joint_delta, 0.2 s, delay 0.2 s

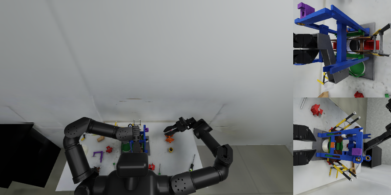R joints -100 -81 112 -93 -57 -10 78, 406 -258 215, -11 81 -57, 99 14 0, 20. L joints 52 156 71 -129 -2 17 -78, 380 6 265, 50 3 -86, -5 100 0, 3. Camera -91 -56 1232, 67 -3 -74, -2 -100 2

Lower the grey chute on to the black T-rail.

R500500500500500500500501 L507503490494490510507497
